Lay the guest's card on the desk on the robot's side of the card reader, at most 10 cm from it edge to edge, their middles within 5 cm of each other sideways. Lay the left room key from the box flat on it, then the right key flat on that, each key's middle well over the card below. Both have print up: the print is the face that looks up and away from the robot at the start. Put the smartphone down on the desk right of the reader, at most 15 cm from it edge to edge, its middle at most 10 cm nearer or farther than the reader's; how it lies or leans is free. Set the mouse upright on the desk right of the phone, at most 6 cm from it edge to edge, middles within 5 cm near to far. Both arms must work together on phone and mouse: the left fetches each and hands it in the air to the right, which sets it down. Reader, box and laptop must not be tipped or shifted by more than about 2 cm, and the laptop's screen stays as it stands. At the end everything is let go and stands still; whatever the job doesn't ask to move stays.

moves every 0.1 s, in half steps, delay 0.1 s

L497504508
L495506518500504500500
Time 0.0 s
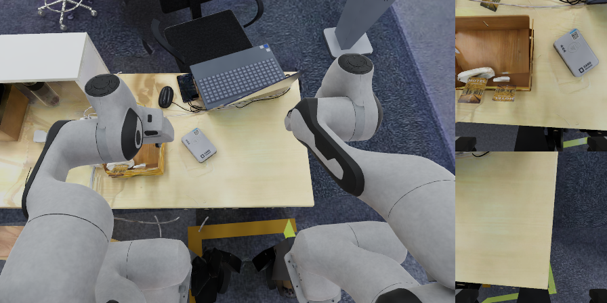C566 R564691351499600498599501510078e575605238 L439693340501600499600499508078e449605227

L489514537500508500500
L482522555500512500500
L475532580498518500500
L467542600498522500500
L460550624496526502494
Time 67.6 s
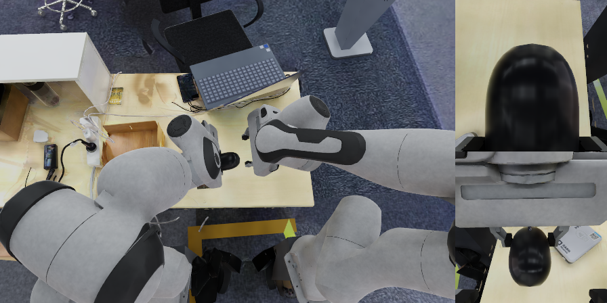C566 R513710343443582495491500600078e601604270 L494728340532595502509499400059e454599262

L517498511500504494500
L515498511500504494500
L515498511500504494500
L515496511500502494500
L517496511500502494500
L517496509500502494500
L517496509500502494500
L517496509500504494500
L517496509500504494500
L517496509500504494500
L515496509500502494500
L515496511500502494500
L513498509
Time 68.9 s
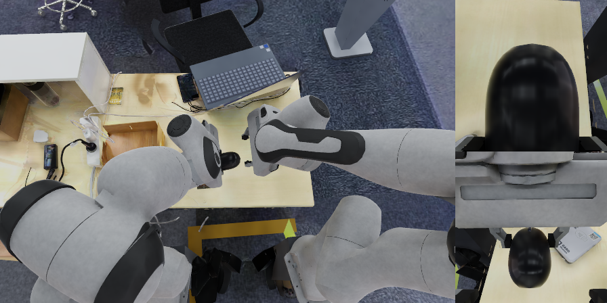C566 R513710343443582495491500600078e601604270 L495728341533594503509500400059e454599262

L512500507
L512500507
L512500507
L510498507
L510498507
R496506500 L510498507
R490512497 L510498507
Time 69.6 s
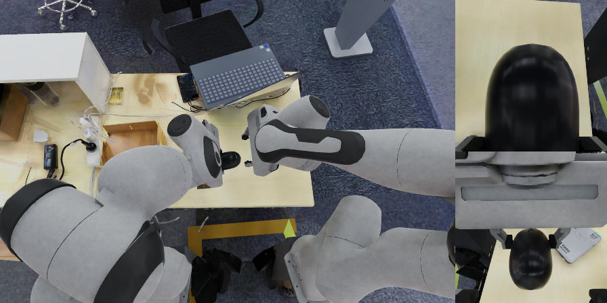C566 R513710343443582495492500600078e601604271 L495728341533594502509499400059e454599262

R478526495 L510498507
R468538492 L510500505
R464548492 L508500503
R466548494 L504500500
R470542498
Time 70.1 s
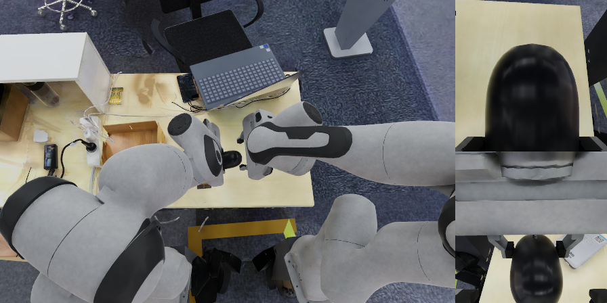C566 R508716341442581495492500600078e597603278 L496728342534594503508500400059e454599263

R476532502
R480524505
R484518505e459494519
R486516505e461494515
R488514503
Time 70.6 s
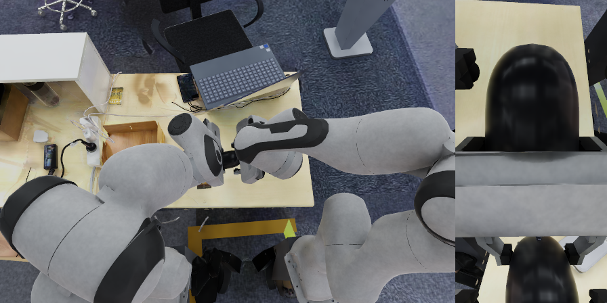C566 R504721341443582495492500600078e590602285 L496728342534594503508500400059e454599263

R488514503
R488512503
R488510503
R492506503
R494502504
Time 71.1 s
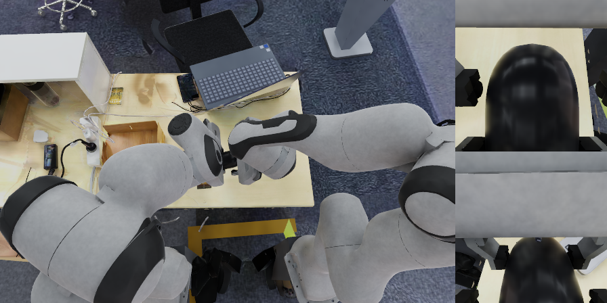C566 R503724341443582495491500600078e585602287 L496728342534594502508499400059e454599263

R496500502
hold
R498498500500502502495
R498498500500502502495
R498496500500500502493
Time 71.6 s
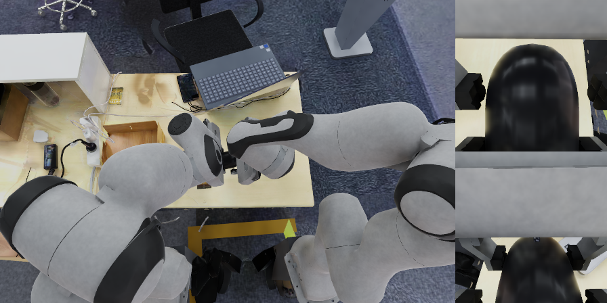C566 R503724341443582496492500600070e584602288 L496728342534594502508499400059e454599263

R496496500500500502493
R496496500500500502493
R496496496498500502493
R496496496498500502493
R496496496498500502493
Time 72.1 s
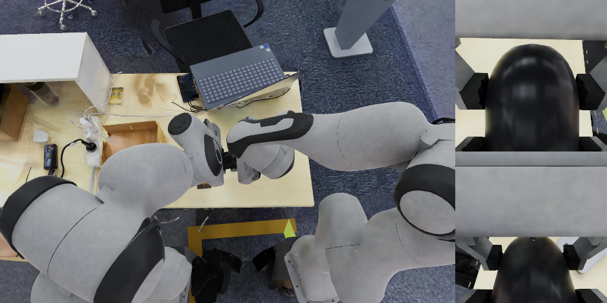C566 R503724342443582496492499600058e584602288 L496728341535594502508499400059e454599263

R496496496498500502495
R496496496498500502495
R496496496498500502506
R496496496
R496496496
R496496496
R496496496
R496496496
R496496496
R496496496
R496496496
R496496496 L498500502502500502520
R496496496 L498500502502500502520
R498498498 L500500500500500500513
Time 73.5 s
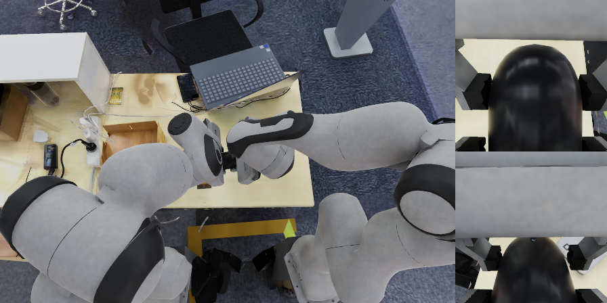C566 R502724341443582495492500600058e584602288 L496727342534594503508500400080e454599263

L500502496
R508504505 L502502494
R508504505 L502504494
R508504505 L502504494
R508504505 L502504494
R508504505 L502504494
R508504505 L502504494
R508504505 L502504494
R506504502 L502504494
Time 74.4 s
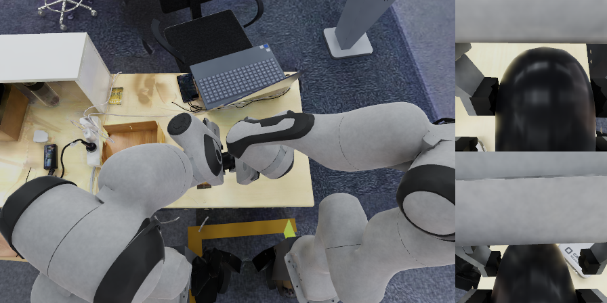C566 R502723341442582495493501600058e585602288 L496727342534594504509501400076e454599263

R514506505 L498494494
R522510505 L494484494
R539516511502500500500 L484468495498500502500
R555522516502500504500 L474452496
R577530519501504508500 L454442499498490506500
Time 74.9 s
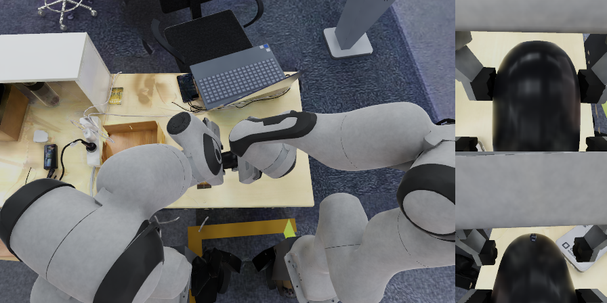C566 R506725343443582497495500600058e587602288 L495725343535594503508500400076e454599260

R593536522503508514500 L438438500497484508500
R609540521503512520500 L418442500495474512500
R619544522502518526500e597534517 L404448500495468514500
R623546520504522530500e611544513 L392466503493460518500
R623548520504524534500 L385480504493456520500
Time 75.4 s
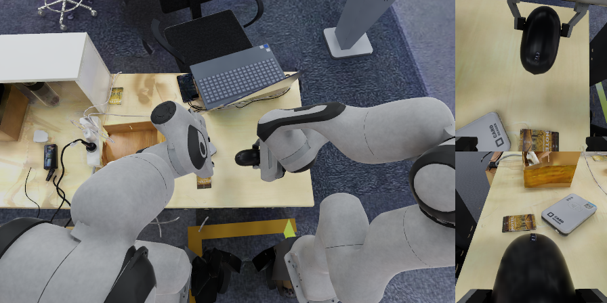C566 R527734348436577502504500600058e598606290 L482716346530595506522499402076e452599250

R621550522506526534500 L383494508491452521500
R617552524506526536500 L387502512489450521500
R602560527508524533500 L396506521489448519500
R590566532508522529500 L408506530489446519500
R570570535507516522500 L425508543489446517500
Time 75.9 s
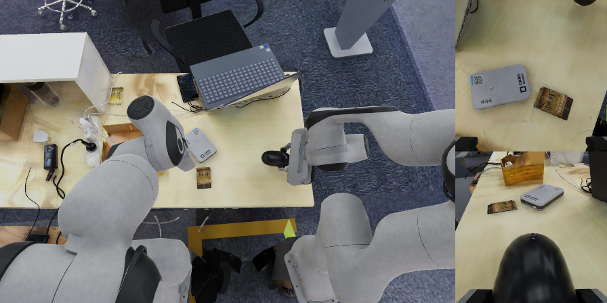C566 R551745350425564515521501598058e616616292 L461715349518598509551499414076e454599249

R552574536507512518500 L438510558487446515500
R528572534505506512500 L453512573487446511500
R514570533505502508500 L462516584487446509500
R504558528 L468518590487446509500
R500550524 L470520594487446507500
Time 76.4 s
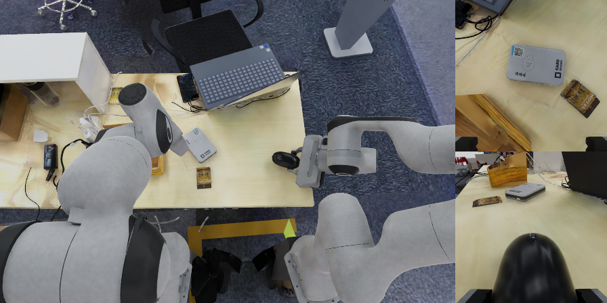C566 R557756353420556521527503596058e630629294 L451716359508599507577498436076e454599259

R503540520504498494500 L471522596487444507500
R505532518505498492500 L471522596490444505500
R507524517505498492500 L479526599490444505500
R507520515503498492500 L485528601488444505500
R509516513503498492500 L499536608488444503500
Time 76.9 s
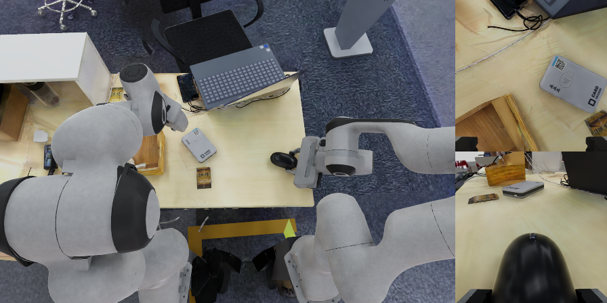C566 R556759354419555522528503596058e633634297 L445718374503600504594499465076e448601276

R509516513503496492500 L508542615490444503500
R509516513503496492521 L524552624492444501500
R509516513503496492521 L535562629492444501500
R509516513503498492514 L551574634492446501500
R509516513503498492500 L559584638494448502500
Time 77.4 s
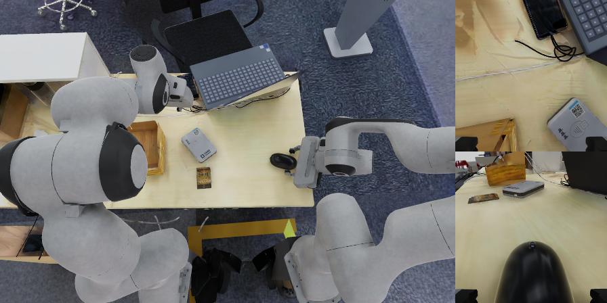C566 R556759354419555521527503596080e633635297 L448725394502600502600498499076e442608295

R509514511502498494500 L559596632494452502500
R507512509502498494500 L558606628496456504500
R510508507502498494500 L551608612496464504500
R514504505502498494500 L545608599496472506500
R520496503502498494500 L537598581498480506500
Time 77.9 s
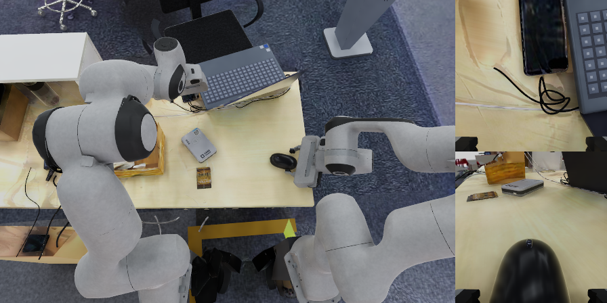C566 R557760355420555521527502596077e633634298 L460741412503600500597497524076e441622315

R528486500 L530590566498488506500
R538468501 L521570550500492506500
R544452499 L513554539500494506500
R546436497 L506534528502496506500
R545428491 L503520522502496506500
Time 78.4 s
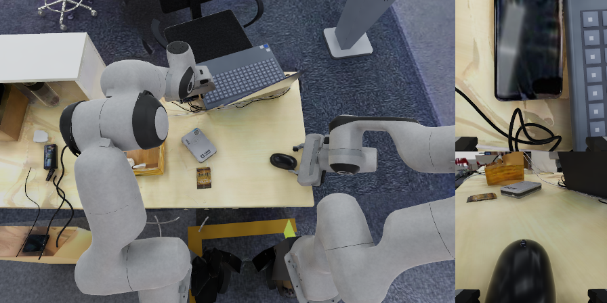C566 R561755356419555523527500596077e630629294 L464753419504600499596497528076e443633325

R537432486496498494500 L501510518501498508500
R531438484494498494500 L499508514501498508500
R521452485495496492500 L501508512501498508500
R515464485495496492500 L501508510502498506500
R511478487494496494500 L501508508502498506500
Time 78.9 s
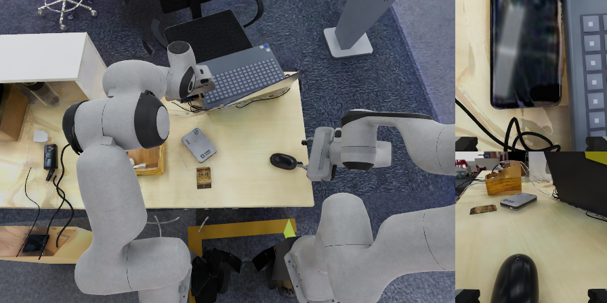C566 R566745357420555523527499596077e621618288 L464753420503600499596497528076e443634326

R507488486496498496500 L499508508502498506500
R505494488 L499510508502498506500
R505496488 L499510508502498506500
R505496490 L499508508502498506500
R505496492 L501508508502498506500
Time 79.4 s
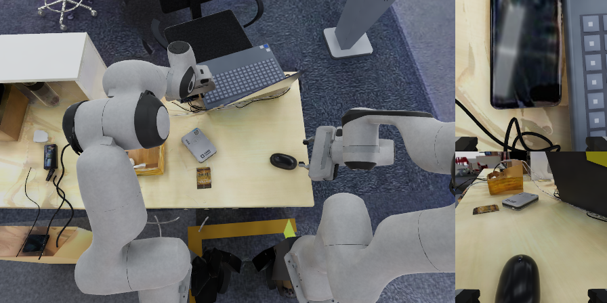C566 R566744356420556522527500596077e618615287 L464753420503600499596497528076e443634326

R503496492 L501508508502498506500
R503496492 L501508508502498506500
R503496492 L501508508502498506500
R503496492 L501508508502498506500
R503496492 L501508508500498506500
R502496494 L502508506
R502496494 L500506504
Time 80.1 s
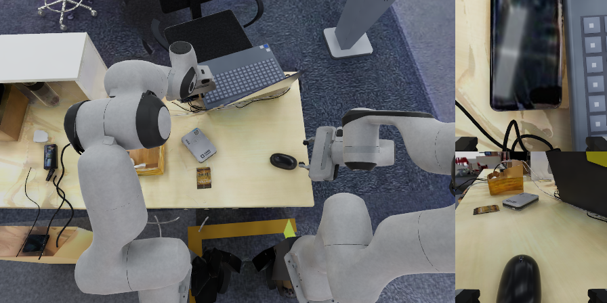C566 R566743356420556522527500596077e618615286 L464754421501600500596499528076e444634326

R502498496 L498504502
hold
hold
hold
hold
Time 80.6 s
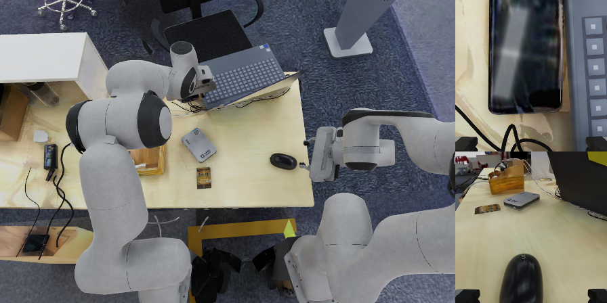C566 R567743355420557522526500596077e616614286 L464754421501600500596500529076e444635327

hold
hold
hold
L489502509
L479506517
L458512533
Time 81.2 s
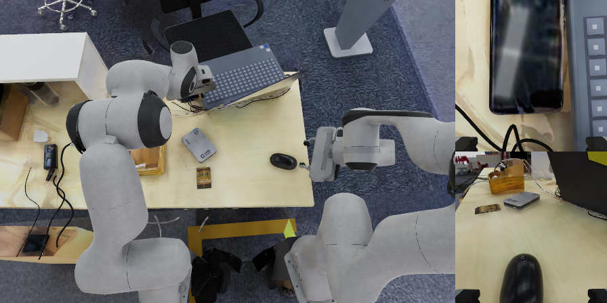C566 R567743355421557522526500596077e616614286 L463754422500600499596500529076e444636328

L443518546502502500500
L436524552502506498500
L436528552500508496500
L453534539500508496500
L470536528500508496500
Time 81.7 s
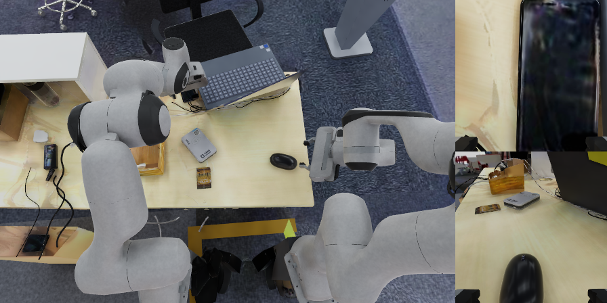C566 R567743355421557522526500596077e616614286 L453758429498600500595502530076e442641330

L487534515500506496500
L497528508500506496500
L500520504500506496500
L500516498500506496500
L500518496500506496500
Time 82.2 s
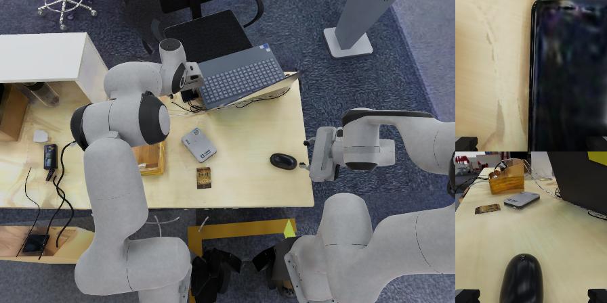C566 R567743355421557522526500596077e616614286 L451761431499600500595501530076e440645332

L501520492500506496500
L495522488500506496500
L487524485500506496500
L479526481500506496500
L472526474500506496500
L466526470500506496500
L462528465500506496500
L466526466500506496500
L468526462498506496500
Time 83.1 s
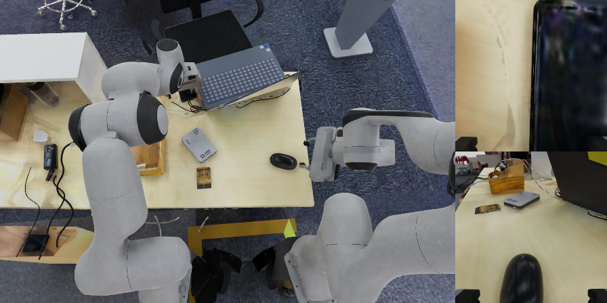C566 R567743355421557522526500596077e616614286 L448761431499600500595501530077e439645332

L471524460498506496500
L473522460498506496500
L477520460498506496500
L478520462498506496500
L478522462498506496500
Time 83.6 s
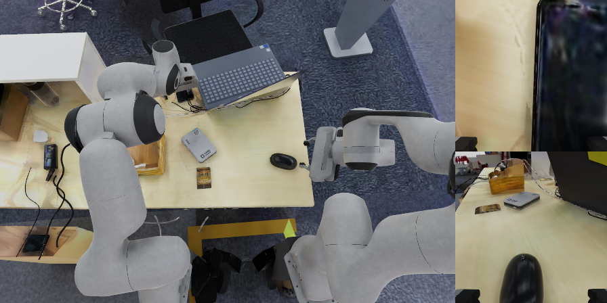C566 R567743355421557522526500596077e616614286 L445761429499600500595501530077e438644331

L482522465498506496500
L484524465498506496500
L486522467500506496500
L488522467500506496500
L500500500500500500500
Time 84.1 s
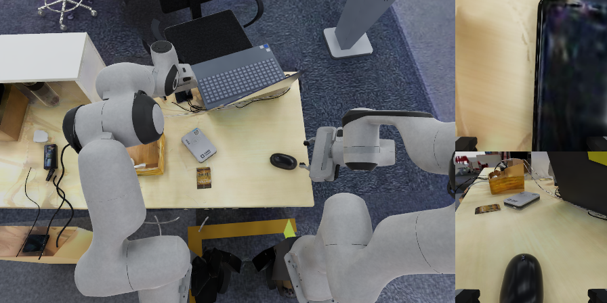C566 R567743355421557522526500596077e616614286 L444761429499600500595501530077e438643331

hold
hold
hold
hold
hold
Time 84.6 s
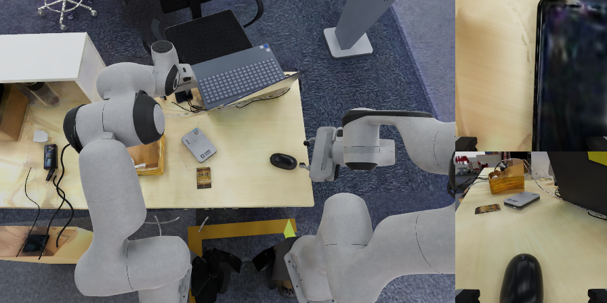C566 R567743355421557522526500596077e616614286 L444761429498600500595502530077e438643331

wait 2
L500496500
L500488498
L508482503
L518476505500502498500
L535476512500504496500
L545478515500506496500
L541482513500506496500
L537490511500506496500
L531498510498504494500
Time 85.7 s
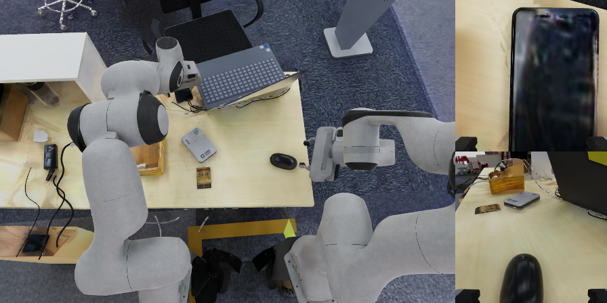C566 R567743355421557522526500596077e616614286 L450758431498600500596502528077e440644332

L522506507498502494500
L514512507500502494500
L510516505
L508518505
L508518505
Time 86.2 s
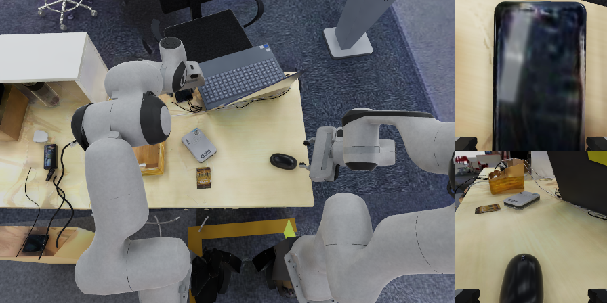C566 R567743355421557522526500596077e616614286 L452760431499600499596501528077e441645332

L508512507
L507510509
L507510509
L507506511504502496500
L507504511504502496500
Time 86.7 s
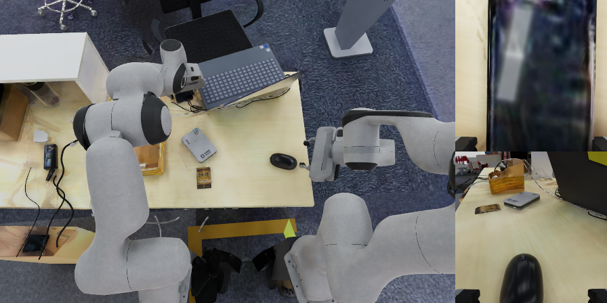C566 R567743355421557522526500596077e616614286 L452763431499600498596502528077e441647333

L507500511504502496500
L507498509504502496500
L505498508504502496500
L506498506504502496500
L506498506504502496500
L506498506
L506498506504502496500
L506498506504502496500
L506498506
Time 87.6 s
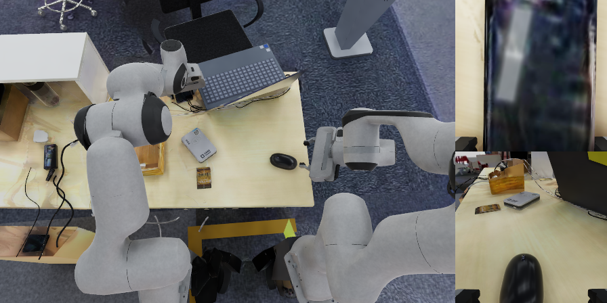C566 R567743355421557522526500596077e616614286 L452763432499600499596501528077e441647333

L506500504
L504500502
hold
hold
L502500500500502498494
L502500500500502498494
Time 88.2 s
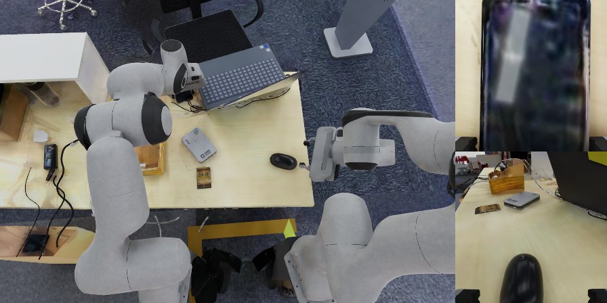C566 R567743355421557522526500596077e616614286 L452763432500600500596500528073e441647333

L500500500500502498489
L500500500500502498489
L500500500500502498494
L500500500500502498489
L500500500500502498494
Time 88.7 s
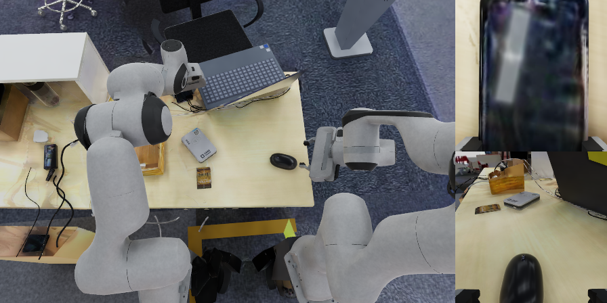C566 R567743355421557522526500596077e616614286 L453763432500600500596500527061e441647333

L500500500500502498494
L498500500500500498494
L498500500500500498504
hold
hold
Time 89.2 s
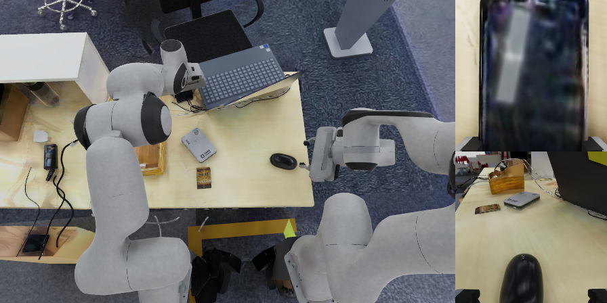C566 R567743355421557522526500596077e616614286 L453763432501600500596499527061e441647333

hold
L498494498
L498486498
L498470496
L496452494500502500500
L489422485500506502500
L484396475500510502500
L473372454498514502500
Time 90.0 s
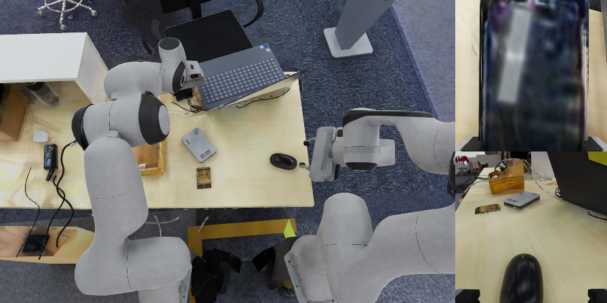C566 R567743355421557522526500596077e616614286 L452758434502600502597498525061e440644331

L466356436496518504500
Re490494505 L462356409494524504500
Re490494505 L463360387494530504500
L469376362494536504500
L474390344494540506500
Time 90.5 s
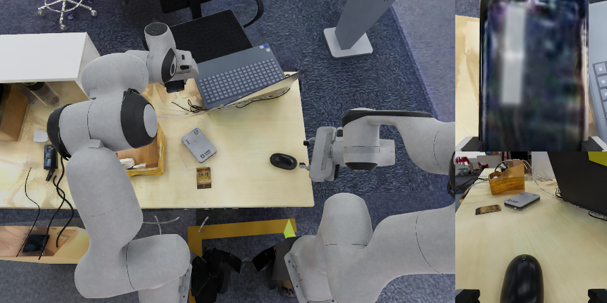C566 R566743355420556521526501597077e616614286 L446736426503600503600497509061e437628320

L484410325494544506500
L491424313496546506500
L499438305498550506500
L503448304502552504500
L507456310504552504500
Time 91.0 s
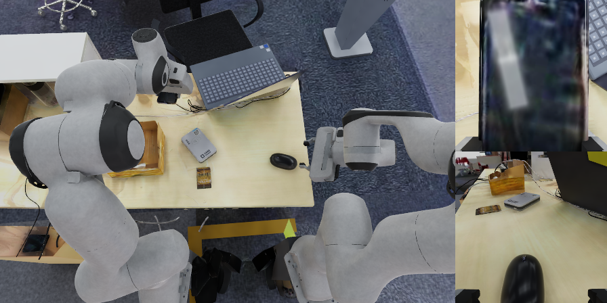C566 R567743355420556521527501596077e615613286 L446725400504600499597496478061e439611300

L510460318506552504500
R492496503500498496500 L515466331510552503500
R486490505500496496500 L519470341512552503500
R467478508499494492500 L524476353514552501500
R453468509499490488500 L527482364514552499500
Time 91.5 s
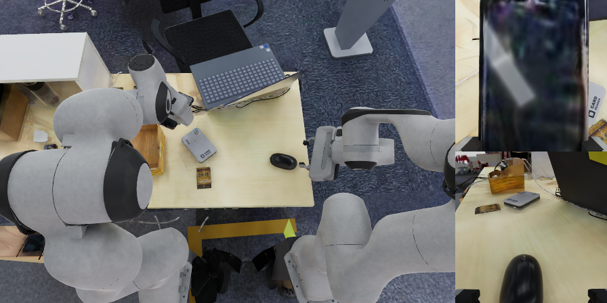C566 R565742356421557521526500597077e611611287 L451721375507600501584494446061e447602280

R431454511497486480500 L535484372516552499500
R419446509494484474500 L538486378516552497500
R408440500492480467500 L544490385516552495500
R403442487490480463500 L545494391516552495500
R404444473488480463500 L557500404517552493500
